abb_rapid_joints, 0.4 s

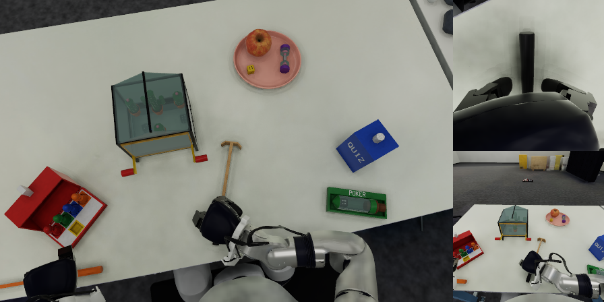R joints -28 -31 82 -19 -70 29 19, 242 17 17, 21 -6 -98, 34 94 1, 39, tips -20 59 132, -22 105 125, -47 35 52. L joints 28 29 43 -24 65 -29 -37, 178 359 73, 2 24 -97, 100 -5 1, 33, tips 21 63 132, 18 99 130, 49 36 55. Camera 181 6 755, 30 -5 -95, -18 -98 0
T_ROB_R: MoveAbsJ [-28.2,-31.0,82.2,-18.8,-69.6,28.6,19.2], vmax, fine, tool0;
T_ROB_R: g_MoveTo 39.1;
T_ROB_R: Set_thumb [-20.2,59.4,131.5];
T_ROB_R: Set_index [-21.6,104.5,125.4];
T_ROB_R: Set_middle [-47.4,34.8,52.2];
T_ROB_L: MoveAbsJ [28.5,28.6,43.0,-24.0,65.2,-29.1,-37.0], vmax, fine, tool0;
T_ROB_L: g_MoveTo 33.5;
T_ROB_L: Set_thumb [20.9,63.0,132.3];
T_ROB_L: Set_index [17.7,99.3,130.3];
T_ROB_L: Set_middle [49.1,36.2,55.3];

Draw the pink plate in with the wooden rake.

T_ROB_R: MoveAbsJ [-27.1,-30.2,83.0,-16.5,-70.0,28.2,16.9], vmax, fine, tool0;
T_ROB_R: g_MoveTo 45.3;
T_ROB_R: Set_thumb [-20.4,58.1,131.7];
T_ROB_L: MoveAbsJ [28.4,28.9,43.4,-23.8,64.5,-28.9,-37.5], vmax, fine, tool0;
T_ROB_L: g_MoveTo 40.3;
T_ROB_L: Set_index [17.6,99.0,130.2];
